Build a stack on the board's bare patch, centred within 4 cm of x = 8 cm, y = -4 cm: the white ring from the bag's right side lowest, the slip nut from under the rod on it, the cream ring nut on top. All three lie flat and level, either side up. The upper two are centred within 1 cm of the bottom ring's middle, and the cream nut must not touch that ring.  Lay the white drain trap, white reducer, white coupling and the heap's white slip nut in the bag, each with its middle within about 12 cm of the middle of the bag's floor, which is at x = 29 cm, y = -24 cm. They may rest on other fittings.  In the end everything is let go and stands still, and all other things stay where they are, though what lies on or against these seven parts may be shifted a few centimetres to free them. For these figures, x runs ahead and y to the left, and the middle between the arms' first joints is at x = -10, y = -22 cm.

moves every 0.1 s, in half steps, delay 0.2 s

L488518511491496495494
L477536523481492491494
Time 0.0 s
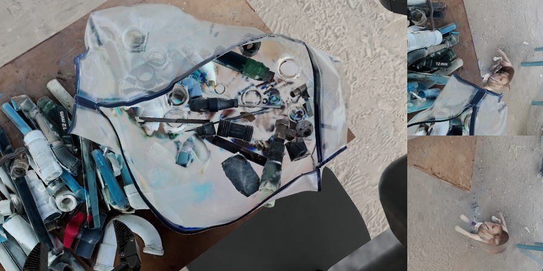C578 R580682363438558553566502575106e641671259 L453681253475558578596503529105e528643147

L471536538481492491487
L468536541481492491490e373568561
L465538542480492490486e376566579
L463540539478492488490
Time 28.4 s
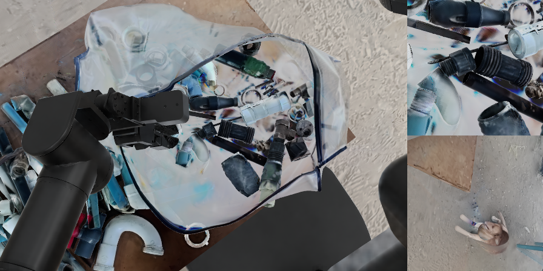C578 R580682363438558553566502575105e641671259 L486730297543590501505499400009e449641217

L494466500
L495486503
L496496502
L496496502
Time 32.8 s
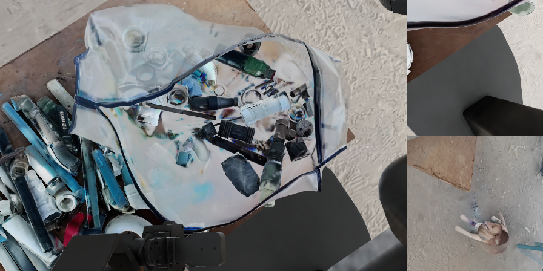C578 R580682363438558553566502575105e641671259 L500733244542591502504500400020e447623180

hold
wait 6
L498478509500498500500
L495454517
L485454540503494500500
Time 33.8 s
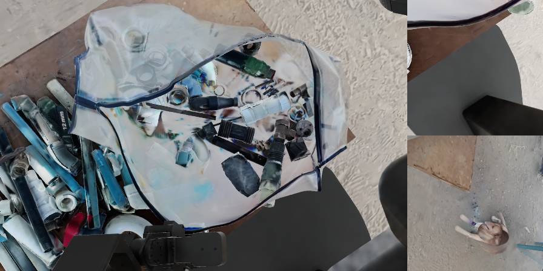C578 R580682363438558553566502575105e641671259 L500733244542591501504499400024e447623180

L481464558503490500500
L478472564501490501500
L480474568501490501500
L478480569501488501500
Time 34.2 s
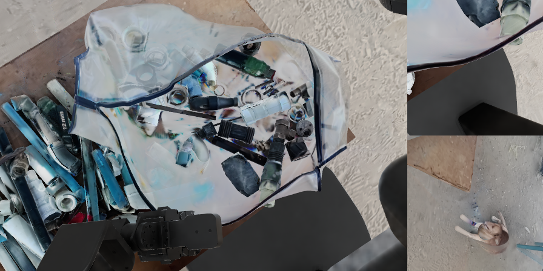C578 R580682363438558553566502575105e641671259 L498725252543590503509499400024e446621181

L477484571501488501500
L478490569501490501500
L479492572501490501500
L478496569500490500500
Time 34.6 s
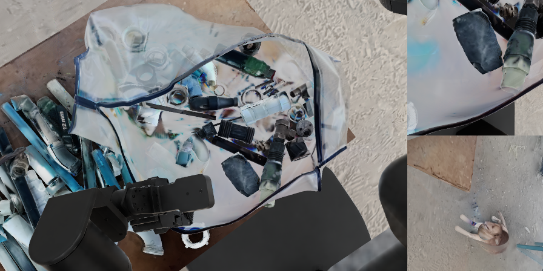C578 R580682363438558553566502575105e641671259 L495721265542591507517499401024e446626187

L477498571503490500500e508540534
L477498571503488500500e510540533
L480500568500488500500
L481500566500490500500
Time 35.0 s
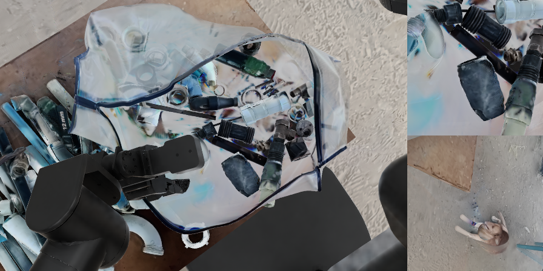C578 R580682363438558553566502575105e641671259 L491721279541591510524500403024e446633194

L478498569501488501500
L477498571500488500500
L478498569500490500500
L477498571501490501500
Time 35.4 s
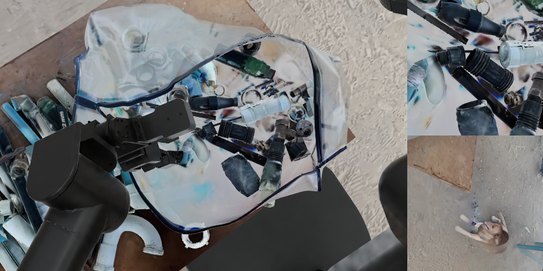C578 R580682363438558553566502575105e641671259 L487721292540591513532500405024e448639203

L478498566501490501500
L484498542500492500500
L485498535500494500500e510516522
L485498538500494500500e513516525
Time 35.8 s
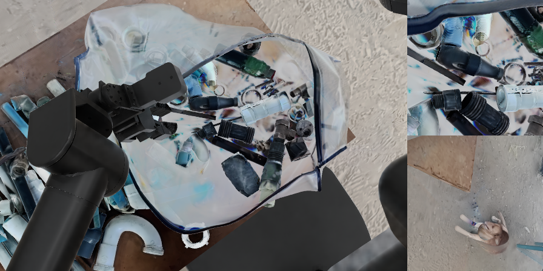C578 R580682363438558553566502575105e641671259 L484721305539591516538500407024e450643213

L489500539501494499500
L490500526500494500500
L490496523
L491498522501496501500
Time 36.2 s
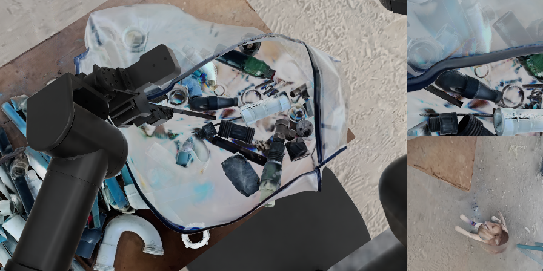C578 R580682363438558553566502575105e641671259 L482722311539591517541499409024e452645218

L491498519
L494498516
L494498513
L495498512500498500500
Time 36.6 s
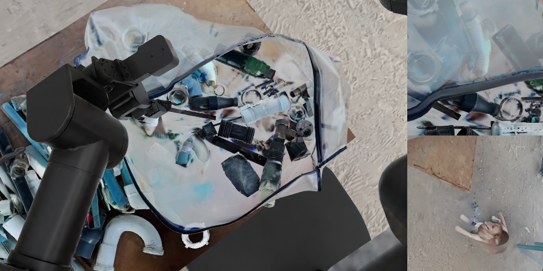C578 R580682363438558553566502575105e641671259 L481722315538591518543500410024e452646220

L495498512
L495498512
L495498509
L496500504
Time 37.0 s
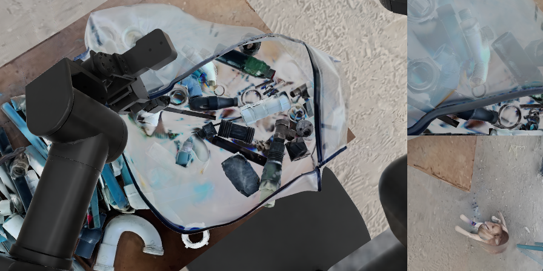C578 R580682363438558553566502575105e641671259 L480721317538591519544500410024e453646222

hold
hold
hold
hold
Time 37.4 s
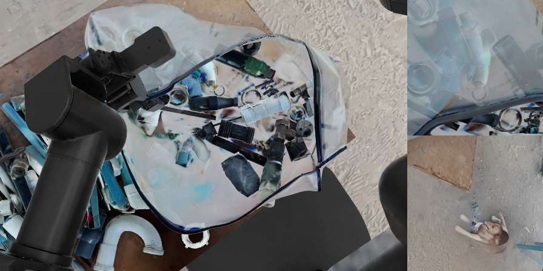C578 R580682363438558553566502575105e641671259 L480722318538591519544500410024e453646224

L509512514
L521526524
L528534528
L526536528
L518534519
L512532508
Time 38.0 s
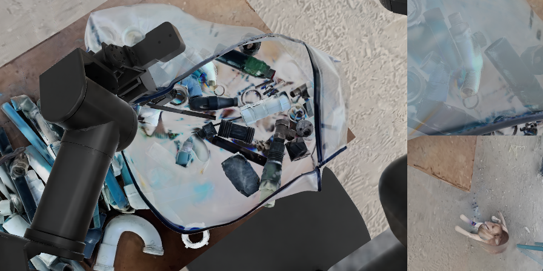C578 R580682363438558553566502575105e641671259 L484727323538591519544500410024e456649228

L504528501
L504524498
L501514499500498500476
L501506499500498500476
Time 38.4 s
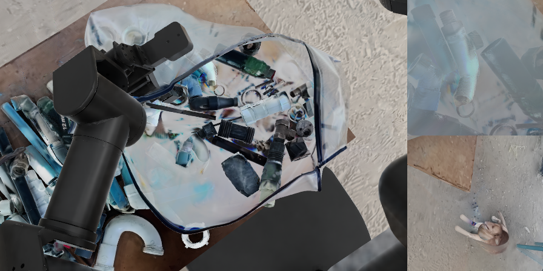C578 R580682363438558553566502575105e641671259 L486732325538591519544500410024e459651231

L501502499500500500485
L501502499500500500493
L501502499500500500493
L500502500500500500493
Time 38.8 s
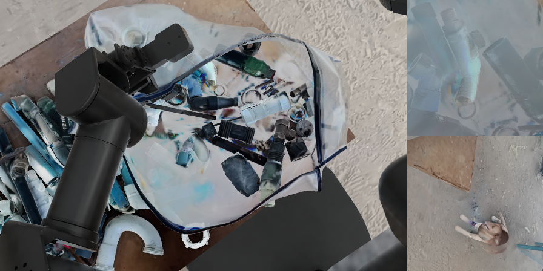C578 R580682363438558553566502575105e641671259 L486733325538591519545500410007e459651231

L498484496
L497466495
L492446491
L491434486
L491436486
L494444489
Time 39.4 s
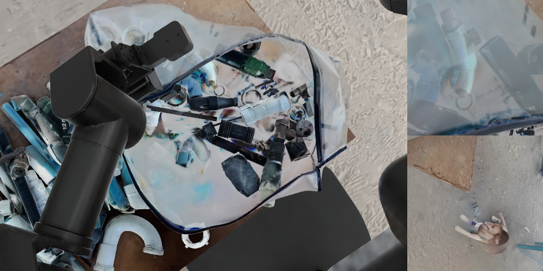C578 R580682363438558553566502575105e641671259 L486726323538591519544500410007e457649229

L496468496
L496488502e503504497
Le504506498
hold
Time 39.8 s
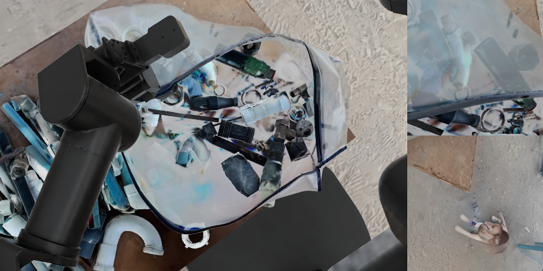C578 R580682363438558553566502575105e641671259 L485718321537591519544501410007e454647226

hold
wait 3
L506500476
L509500451
L510502434
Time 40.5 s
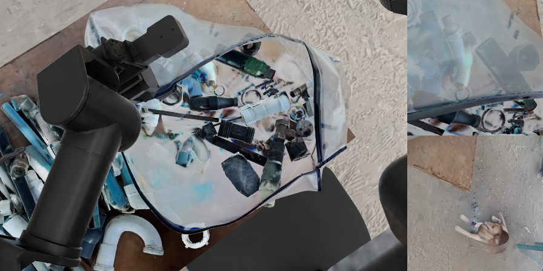C578 R580682363438558553566502575105e641671259 L485718320538591519545501410007e454647224

L515500433
L516500431
L513500431
L513500431
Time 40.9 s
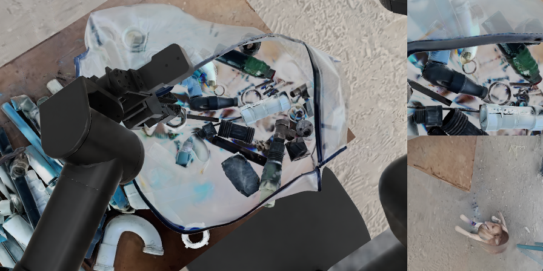C578 R580682363438558553566502575105e641671259 L487717308537591519545501411007e452646214

L513500431
L514500430
L514500430
L514500430e501482442
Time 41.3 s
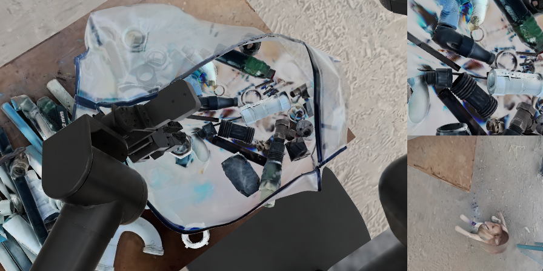C578 R580682363438558553566502575105e641671259 L490717295538591520545501410007e450643202

L513500431e501478442
L513502431
L516500431
L514500430
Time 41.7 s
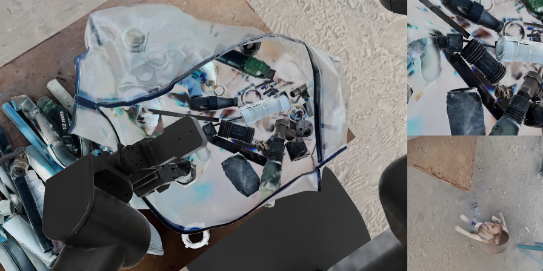C578 R580682363438558553566502575105e641671259 L492717281537591520545501411007e450638190

L514502430
L514506430
L515508433
L510506456
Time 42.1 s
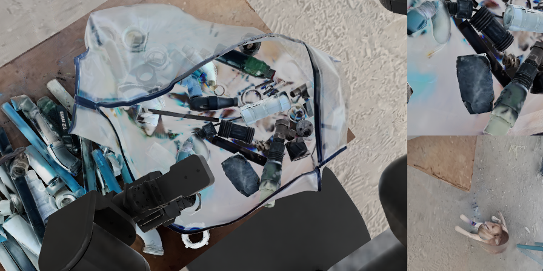C578 R580682363438558553566502575105e641671259 L494718268537591520545501411007e448628181

L509514465
L510520468
L508522464
L504516474
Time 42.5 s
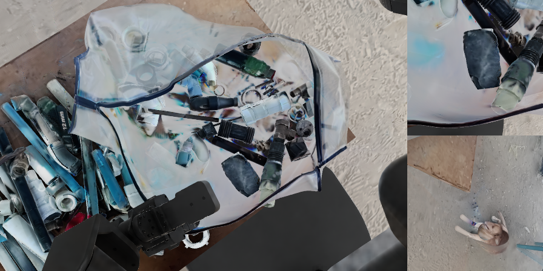C578 R580682363438558553566502575105e641671259 L496720259537591520545501411007e448621177

L502514483
L501516487
L502516489
L502512491
